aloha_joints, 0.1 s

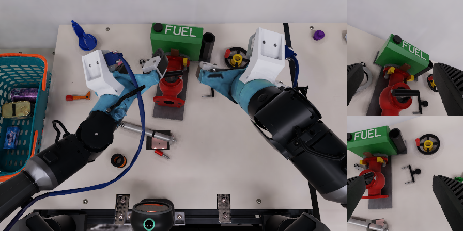R joints 35 77 -70 -24 54 59, 338 -135 234, 64 7 -76, -15 -96 -21, 87. L joints -41 86 -49 -74 -22 27, 391 64 196, 87 -27 -42, 0 -84 54, 93. Camera 106 -15 709, 28 1 -96, 0 -100 -1
[-0.724, 1.493, -0.847, -1.296, -0.387, 0.480, 0.99, 0.617, 1.344, -1.213, -0.418, 0.934, 1.026, 0.93]

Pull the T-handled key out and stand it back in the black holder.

[-0.888, 1.618, -0.906, -1.401, -0.637, 0.587, 1.00, 0.468, 1.197, -1.153, -0.204, 0.928, 0.856, 0.93]
